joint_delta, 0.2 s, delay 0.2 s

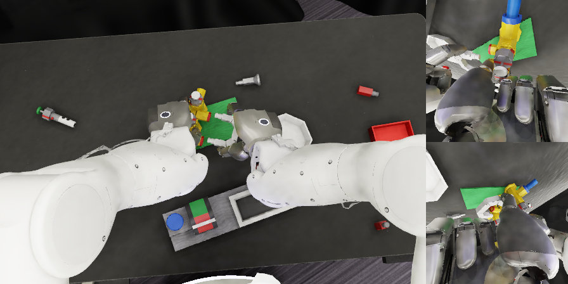R joints 111 -8 -67 97 -25 -48 -25, 480 -54 77, 13 32 -94, -93 36 0, 71, tips -57 -57 203, -57 -143 200, -28 -76 99, -8 -78 92, 10 -84 81. L joints 107 4 -64 82 -15 -34 -33, 515 32 71, 10 -16 -98, 91 41 2, 29, tips -44 81 199, -43 121 200, -19 77 101, 2 79 94, 19 86 84. Camera 241 7 956, 25 -2 -97, -10 -100 0

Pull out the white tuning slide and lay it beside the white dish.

R483480507467489519529456 L500500500500500500500471t500500500i500500500
